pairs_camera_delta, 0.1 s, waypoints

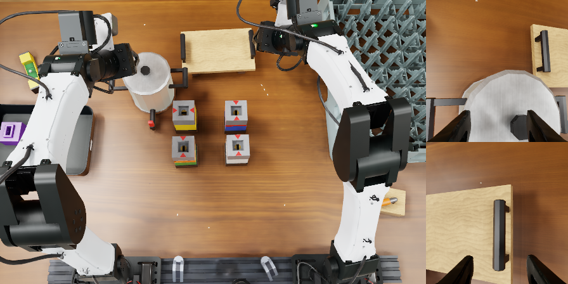R 126 -256 902, -36 -23 91, 92 6 38, 43. L -198 -188 828, 24 -29 92, 95 -13 -29, 43. Camera 898, -1 -30 -95

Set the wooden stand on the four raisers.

R: position x=+1 y=+0 z=+3 rotation rx=+0.3 ry=+0.6 rz=-0.3 grip=+1 | L: position x=+0 y=-1 z=+0 rotation rx=+0.3 ry=+0.6 rz=+0.0 grip=+1
